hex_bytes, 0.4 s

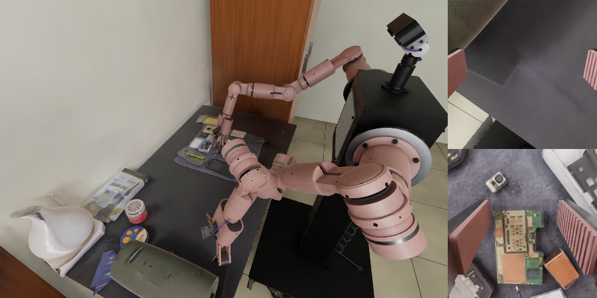R -38 736 919, -27 95 -17, -54 -1 84, 52. L -36 629 325, -29 95 9, -28 -17 95, 81. Camera 759, 0 63 78, 100 0 0

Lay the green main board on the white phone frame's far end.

7EC7F58347FF80180059580080080080080080000E
